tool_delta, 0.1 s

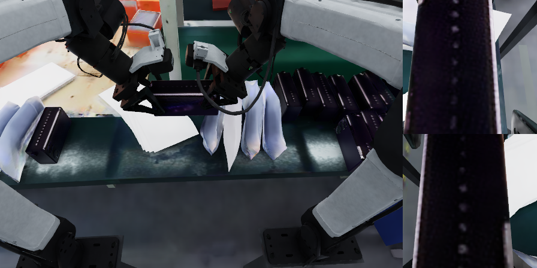R 13 377 363, -62 79 -4, -4 2 100, 46. L -89 371 353, 63 78 -2, 4 -6 -100, 71. Camera 571, 1 82 57, 100 -1 0

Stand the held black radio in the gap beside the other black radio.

R500500500500500500455 L506493508505499503460
